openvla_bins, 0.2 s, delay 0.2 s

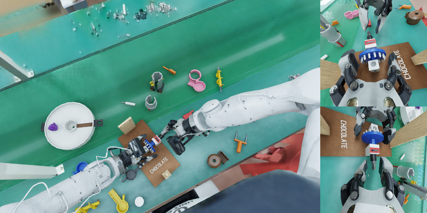R 24 126 840, -74 39 54, -56 -81 -17, 34. L -44 173 848, 78 -37 51, 52 84 -18, 87. Camera 910, 0 -33 -95

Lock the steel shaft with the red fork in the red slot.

138 118 132 133 156 126 82 128 128 128 128 128 128 188
